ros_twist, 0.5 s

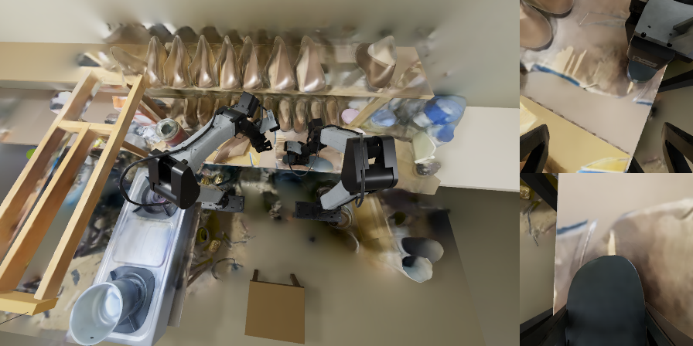R 249 -95 20, -10 51 -85, 99 2 -10, 52. L 278 38 146, 19 -52 -83, -91 -42 6, 88. Camera -63 12 718, 30 7 -95, 10 -99 -4

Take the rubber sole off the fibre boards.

right_twist: {linear: {x: 0.002, y: 0.005, z: -0.014}, angular: {x: 0.00, y: 0.00, z: 0.02}}
right_gripper: {position: 0.042}
left_twist: {linear: {x: -0.002, y: -0.002, z: 0.000}, angular: {x: 0.00, y: 0.01, z: -0.01}}
left_gripper: {position: 0.088}
